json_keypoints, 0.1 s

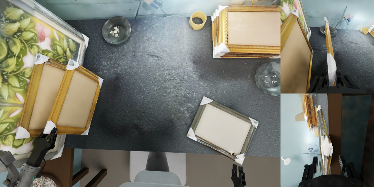R 38 -406 13, 99 -8 -14, -14 2 -99, 50. L 228 429 286, 91 -23 -34, -15 -96 25, 19. Camera 298 4 880, 13 11 -99, 2 -99 -11
{"right": {"points": [-80.5, -396.4, 30.1, 42.8, -406.4, 48.0, 33.2, -405.3, -21.0]}, "left": {"points": [118.0, 456.1, 326.1, 224.8, 410.4, 290.4, 230.5, 447.6, 280.8]}}

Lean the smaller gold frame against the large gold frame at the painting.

{"right": {"points": [-82.0, -396.3, 28.8, 41.6, -405.5, 45.0, 31.1, -404.5, -23.8]}, "left": {"points": [115.2, 461.0, 324.6, 224.2, 426.4, 286.7, 226.9, 445.7, 282.2]}}
